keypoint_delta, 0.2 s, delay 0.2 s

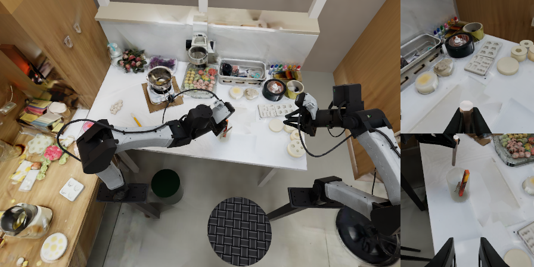R 298 669 399, -75 58 32, 40 0 92, 22. L 94 722 458, 73 35 59, 57 16 -81, 8. Camera 933, -2 89 46, 100 2 0

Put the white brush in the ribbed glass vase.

R500500500502500504498500496 L500555494503487502512491490
